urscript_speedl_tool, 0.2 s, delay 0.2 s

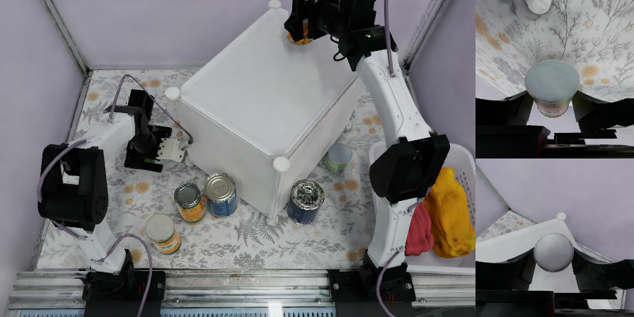R 139 578 729, -49 26 83, 86 2 51, 67. L -289 877 538, 4 98 20, -18 20 -96, 75. Camera 945, -2 86 51, 100 2 0

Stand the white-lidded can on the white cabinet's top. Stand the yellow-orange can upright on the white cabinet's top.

speedl(in_tool([-0.062, -0.006, 0.002, 0.03, -0.09, 0.02]), a=5) # right
rq_move(179) # right
speedl(in_tool([0.000, 0.000, 0.000, 0.00, 0.00, 0.00]), a=5) # left
rq_move(156) # left
